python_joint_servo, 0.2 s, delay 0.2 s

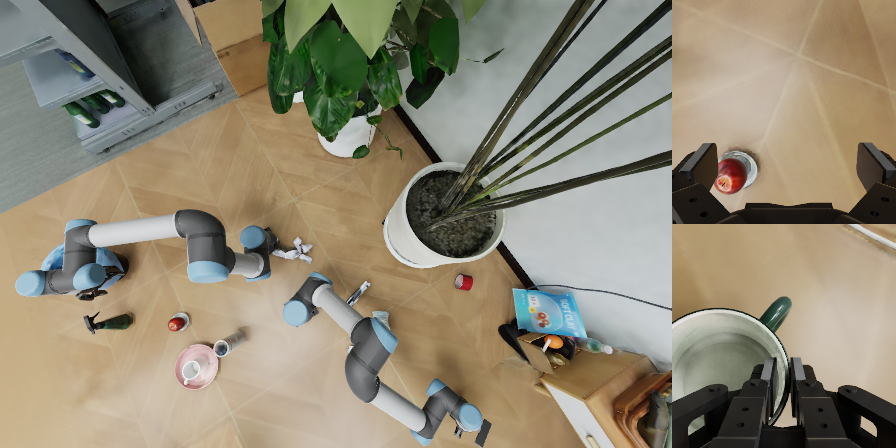R joints -249 -45 69 -143 -103 -5, 375 -987 147, -4 -52 -85, -92 -30 23, 10. L joints -23 -85 82 -87 -90 45, -539 288 365, 1 0 -100, 93 37 1, 85. Camera 222 -190 1437, 12 19 -97, 85 -53 0
right.servo_j([-4.355, -0.784, 1.207, -2.501, -1.791, -0.080])
right.gripper.move(0.010)
left.servo_j([-0.404, -1.481, 1.435, -1.519, -1.572, 0.787])
left.gripper.move(0.085)

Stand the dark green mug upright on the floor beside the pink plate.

right.servo_j([-4.608, -0.858, 1.325, -2.539, -1.802, -0.059])
right.gripper.move(0.000)
